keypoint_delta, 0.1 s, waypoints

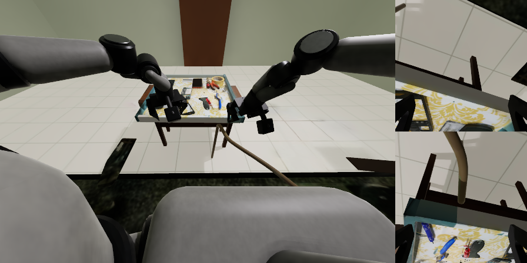R 168 286 348, -11 94 32, -95 -1 -31, 89. L -116 282 363, -6 99 16, -92 1 -39, 89. Base. Camera 373, 0 72 69, 100 0 0

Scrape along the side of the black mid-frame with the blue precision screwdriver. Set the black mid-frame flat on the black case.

R499500499502499502502500502 L499500501502501497502500498 B519496500
